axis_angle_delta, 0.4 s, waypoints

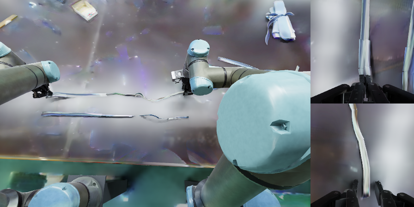R 502 -152 15, 0 0 -100, 99 14 0, 32. L 464 558 42, 0 0 -100, -100 -6 0, 4. Camera 81 7 765, 42 0 -91, 1 -100 0

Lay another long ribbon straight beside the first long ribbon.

right position: -0.1 0.0 -0.1; rotation: -0.02 1.00 -0.04 0.3; gripper: 0.0
left position: 0.0 0.0 0.0; rotation: 0.14 -0.04 -0.99 0.1; gripper: 0.0
